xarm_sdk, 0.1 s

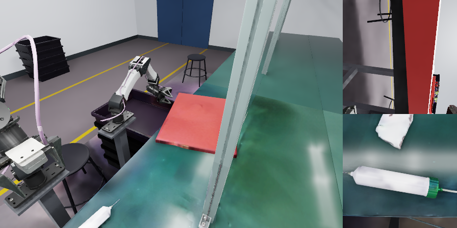R 276 -271 304, 46 1 -89, 1 -100 -1, 90. L 112 629 6, 97 -6 -23, 23 0 97, 51. Camera 673 -362 678, -40 72 -57, 87 49 1
right.set_servo_cartesian([275.5, -271.0, 303.7, -179.7, -27.2, 0.3])
right.set_gripper_position(850)
left.set_servo_cartesian([111.5, 629.3, 5.9, 103.4, 0.7, 86.8])
left.set_gripper_position(488)

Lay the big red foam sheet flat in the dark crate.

left.set_servo_cartesian([110.3, 627.4, 9.3, 101.9, 3.2, 87.8])
left.set_gripper_position(489)
